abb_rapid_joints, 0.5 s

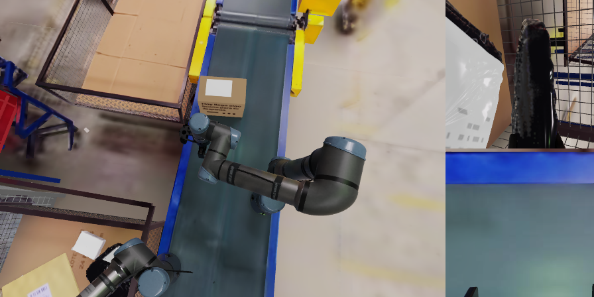R joints -54 -80 -121 -69 90 -13, 394 -185 569, 1 0 -100, 74 -67 0, 88. L joints 15 -148 -94 -91 71 80, 120 717 234, 54 -72 -44, 26 -35 90, 30. Camera 103 -99 1594, 22 -14 -97, -54 -84 0
T_ROB_R: MoveAbsJ [-54.4,-79.6,-121.5,-68.7,90.0,-12.6], vmax, fine, tool0;
T_ROB_R: g_MoveTo 87.6;
T_ROB_L: MoveAbsJ [15.2,-147.8,-94.1,-90.6,70.6,79.9], vmax, fine, tool0;
T_ROB_L: g_MoveTo 30.0;

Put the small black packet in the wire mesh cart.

T_ROB_R: g_MoveTo 87.4;
T_ROB_L: MoveAbsJ [17.6,-148.9,-85.9,-97.7,71.9,80.6], vmax, fine, tool0;
T_ROB_L: g_MoveTo 69.8;
